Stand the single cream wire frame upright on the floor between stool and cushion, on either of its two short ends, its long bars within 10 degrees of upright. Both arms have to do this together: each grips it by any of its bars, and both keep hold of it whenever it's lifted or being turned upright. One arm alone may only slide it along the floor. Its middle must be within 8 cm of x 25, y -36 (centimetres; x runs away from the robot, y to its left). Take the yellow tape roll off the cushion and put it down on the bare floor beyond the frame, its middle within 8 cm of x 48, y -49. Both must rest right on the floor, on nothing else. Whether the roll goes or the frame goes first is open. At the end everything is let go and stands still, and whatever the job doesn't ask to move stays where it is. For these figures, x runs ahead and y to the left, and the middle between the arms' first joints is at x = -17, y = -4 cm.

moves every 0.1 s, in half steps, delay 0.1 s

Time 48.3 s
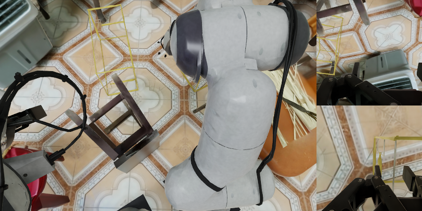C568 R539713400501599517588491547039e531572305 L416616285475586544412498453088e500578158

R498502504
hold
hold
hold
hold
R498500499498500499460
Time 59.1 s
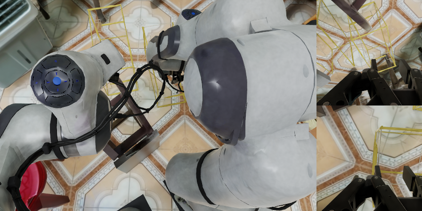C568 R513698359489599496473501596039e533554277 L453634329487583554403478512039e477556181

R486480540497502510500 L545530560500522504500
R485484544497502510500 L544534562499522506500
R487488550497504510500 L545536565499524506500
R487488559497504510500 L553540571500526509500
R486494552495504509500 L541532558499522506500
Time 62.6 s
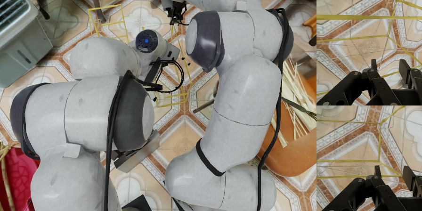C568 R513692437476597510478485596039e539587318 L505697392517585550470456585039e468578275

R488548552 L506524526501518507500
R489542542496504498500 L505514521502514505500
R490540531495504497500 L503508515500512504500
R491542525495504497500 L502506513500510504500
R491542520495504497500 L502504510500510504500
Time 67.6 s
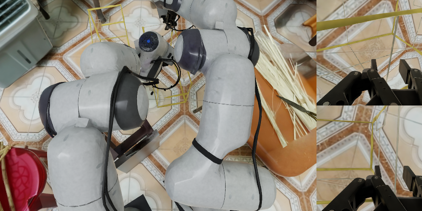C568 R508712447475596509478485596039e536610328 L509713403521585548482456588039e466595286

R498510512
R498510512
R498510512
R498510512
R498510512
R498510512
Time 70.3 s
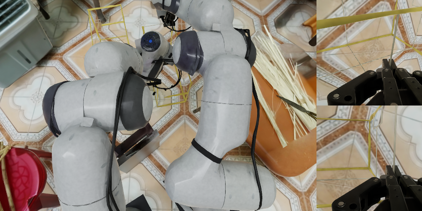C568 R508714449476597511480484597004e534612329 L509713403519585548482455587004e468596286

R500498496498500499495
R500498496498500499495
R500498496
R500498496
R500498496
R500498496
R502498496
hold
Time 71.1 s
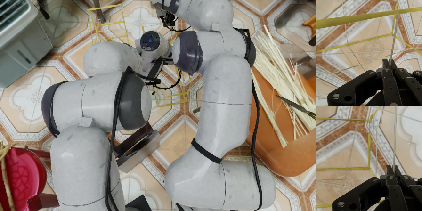C568 R508714449477597511480484597004e534612329 L509713403519586548482455588004e467596286

hold
hold
hold
hold
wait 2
R499490497 L498494499
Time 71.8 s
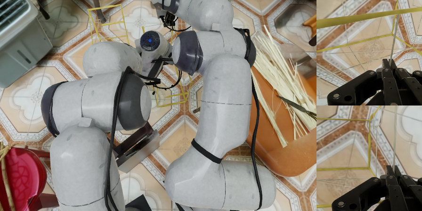C568 R508714449477597511480485597004e534612329 L509713403520586548482455588004e467595286

R499482497 L498486499
R504458493497502501495 L498470495502502501496
R507438488 L500458491502504501496
R512408477495506502495 L500444482502508501496
R516388466493510501495 L500436470501510503496
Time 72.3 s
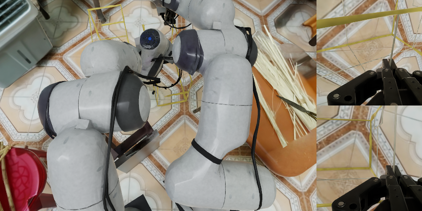C568 R509709449478597510481486597004e534609328 L510708403520585548482455587004e466593284

R518384453492510502495 L499444463501512503496
R518388446492510502495 L498454458501512503496
R516402445492510502495 L495468459501510503496
R515410442494512503495 L493478458501510503496
R513414441494512503495 L492480460501512503495
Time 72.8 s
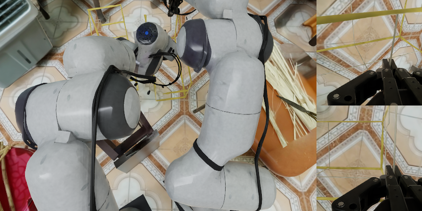C568 R513689444480598506487491599005e536596323 L511696399523584549489452587004e462584279

R510418442495512504495 L493484462502512501495
R511416438497512505495 L491484461504512502495
R508416434496512507495 L490486463504512502495
R508420434496512507495 L490488463504512502495
R507420427495512509495 L488490462504512502495
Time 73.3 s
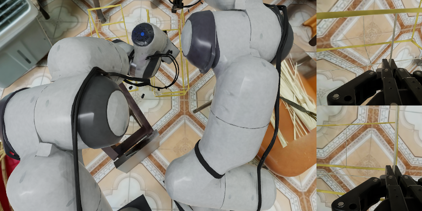C568 R516676435482598504495495600005e537583315 L511691393527583549496451587005e458579274

R506422421495514509494 L486492463506514501495
R503426422498514508494 L485494465506514501495
R502432415498514508494 L483498464506514501495
R501436410495514509494 L481502463504514500494
R500440411495514509494 L482504466504514500494
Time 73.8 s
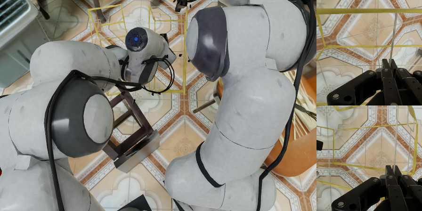C568 R519664423482598501504499600005e537571304 L510688386531582548503449586005e453576270

R497448408495516509495 L482508466504516500494
R496452405495518509494 L481512467504516502494
R495458407495518509495 L482516470503516499494
R491464402493518510495 L485520474501518498494
R487466400493518510495 L485522476501518498494
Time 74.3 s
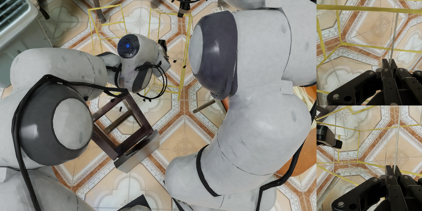C568 R520656407482598497515506599005e536561292 L508689379535582545513448584005e446575267

R486470404492518511495 L487524482499518497494
R482472402492518511495 L488524484500518496494
R479474398492520511495 L489522487500518496494
R478474405494518511495 L489520492500518496494
R473476402494520511495 L489518492500518496494
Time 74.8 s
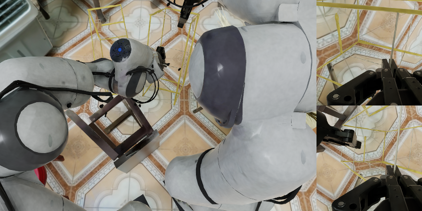C568 R519653390480597491527514595004e535555279 L506692372539583539524450583005e437578265

R469478397493520512495 L489516494500520496494
R468480399493520512495 L490514497500518496494
R464484397492522514495 L491514500500520496494
R461490395492524514495 L493514501501522494494
R460492401492524514495 L495514504501520494495
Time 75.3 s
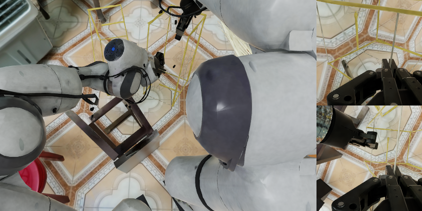C568 R515652372475596487540522589005e532551265 L505696365543585529538454580005e428583263

R458502400493526512495 L500518504503522495495
R455510401493530512495 L503522506503526495495
R453514409495530513495e495494411 L504522509503524495495
R460530418499534511495e495498411 L510532507504530493495
R466544428503540511494 L515544506506534494495
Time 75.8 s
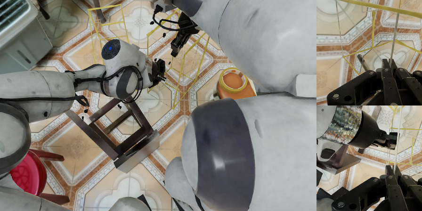C568 R512654357470594485553530579005e531549254 L505700359547586518552456573005e422588262

R480558440506540510494 L520558504504534493495
R491566450506540510494 L528564503504532493495
R492550468506528510494 L523548517504520493495
R495548479504522509494 L524548524505514496495
R499546488503518511494 L523544528503510499495
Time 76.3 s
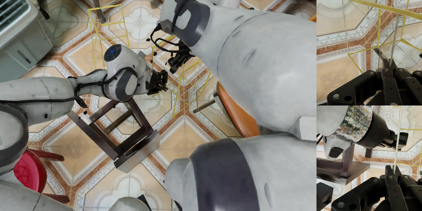C568 R511664347465593490569532565005e530549245 L508710351550586505567457561004e418597264

R498540495503516511494 L517540532504506502495
R496540498504512509494 L514538533504504502495
R495538502504510509494 L511536535
R493536505504508509494 L508536536504500502495
R492532507504506509494 L507532538
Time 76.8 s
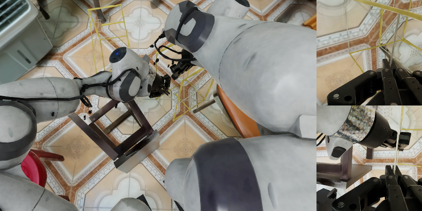C568 R513670344463592492573534559005e531549245 L510716349550587500572459556004e419601268

R493532510505504507494 L506530540
R492530511505502507495 L506530540504496500495
R493532512506502506495 L504532536506498501495
R493530512506500506495 L502530535506496501496
R495530513508500506495 L502528535504496500496
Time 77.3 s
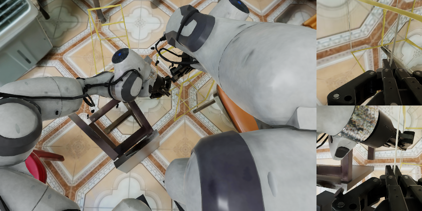C568 R513673343461592492574536556005e531549246 L511719349549587499573459555004e419603270

R496530516509500505495 L500528534504496500496
R496526516509498505495 L498526533504496500496
R497524519509498505495 L499524531504496500496
R497522519509498505495 L497522530506496501496
R497522519509498505495 L497520530506496501496
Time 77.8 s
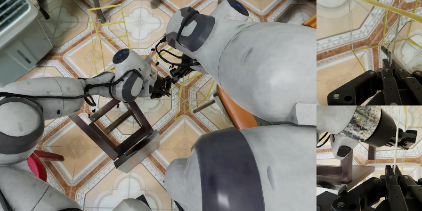C568 R513674343461592492574537556005e531549247 L511721350549587499573459555004e420604270

R497520519509498505495 L497520530506496501496
R497520519509498505495 L497520530506496501496
R497520519509498505495 L497520530506496501496
R497520519509498505495 L497520530506496501496
R497518519510498503495 L498518529504494500496
R499514515508498502495 L499514520
R499508511 L499510511
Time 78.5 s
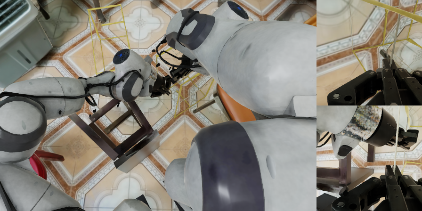C568 R513676344460591493574537556005e531549249 L511722353549587502573458554004e420606271

R498504508 L498506504
R496502507 L499506502
R496502507 L499506502
R496502507 L499506502
R497502505 L500504500
R497502505 L500504500
R497502505 L500504500
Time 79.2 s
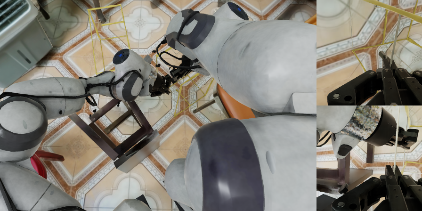C568 R513676344459591494574537557005e531549249 L511723354549587502573457554004e420607272

R497502505 L500504500
R497502505 L500504500
R498502504 L500504500
R498502504 L501504498
L502504496
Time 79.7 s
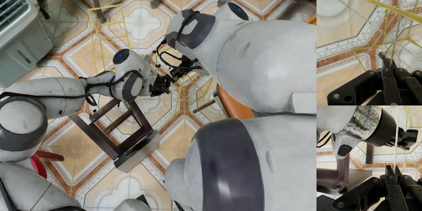C568 R513676345459591495573536558005e531549249 L511723354549587503572458555004e420607272

L502504496
L502504496
R497502501500500500540 L502504496498500499535
R498502499500500500540 L502504496498500499535
R498502499500500500540 L502504496498500499535
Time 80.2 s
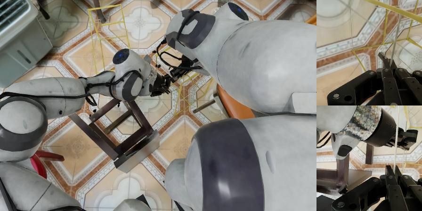C568 R512677345459591495573536558011e531549249 L511723354549587503572458556011e420607272

R499500497498500499540 L501500498500500500522
R501498498498500499528 L502496501500502500509
R500496500498502499515 L499492502
R500494500 L499492502
R501494498 L499492502
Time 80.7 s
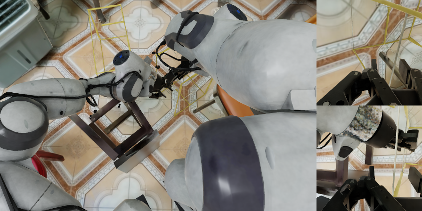C568 R512678345459591495573536558056e531549250 L511724353550587502571458556039e420608272

R501494498 L500492500
R501494498 L500492500
R501494498 L498492499
R501494498 L498492499
R501494498 L498492499
R501494498 L498492499
R501494498 L498492499
R501494498 L498492499
R504486500 L496488498
R509480500 L494486499
R518458500 L484474496
R528440499 L474464493
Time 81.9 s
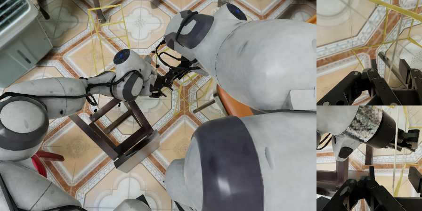C568 R512677346459591496574536557056e531549249 L511723354550587502571458556039e419608272

R541420499501490498500 L459450487
R554410497504480497500 L446440482
R557410494507466495500 L440434472
R560418494512454495500 L439432465
R558428493512448495500 L438430458
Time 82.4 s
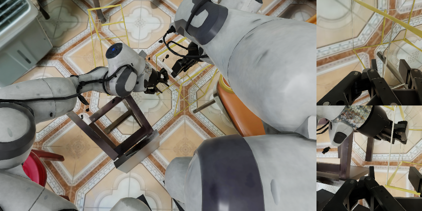C568 R517664347459591494569535564056e531549244 L505715356550587503571458556039e416605267

R558438493512444495500 L440430455
R558444493513442493500 L439428454
R557448494513442493500 L437428453
R558452493513442493500 L434426454
R558454493513442493500 L434426454
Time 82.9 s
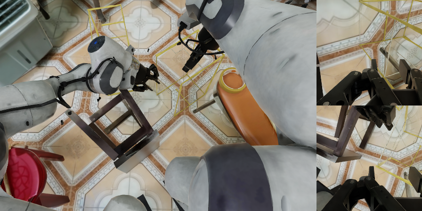C568 R525654347464593490545527585056e532550241 L494703353550587503571458556039e410599256

R558460493511442492500 L433424455
R558462493511442492500 L433424455
R546472490507456495500 L453446461
R545476492507456495500 L454448462
R548480491508452493500 L454444464
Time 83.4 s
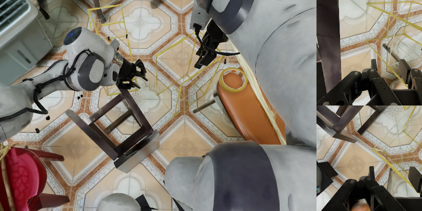C568 R532647347470594487517519597056e533550241 L482691349549587503571458556039e406593244

R540484492506460494500 L465454468
R543484491507458495500 L455446469
R548484491507454495500 L449442468
R540486492506462494500 L460454472
R545486492506458494500 L452448475
